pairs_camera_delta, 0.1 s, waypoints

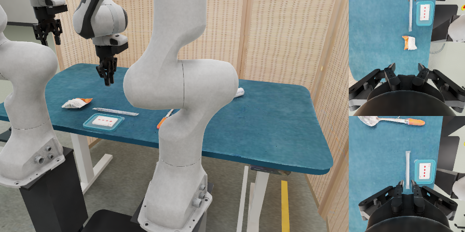R -270 -148 1121, 0 87 50, -29 48 -83, 24. L -518 -304 1143, 1 87 50, -30 48 -83, 69. Camera 576, 0 -87 -50

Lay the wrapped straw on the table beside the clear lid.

R: position x=+3 y=-2 z=-5 rotation rx=-0.4 ry=-0.3 rz=-0.1 grip=+1 | L: position x=+0 y=+0 z=+0 rotation rx=-0.4 ry=-0.3 rz=+0.0 grip=+1
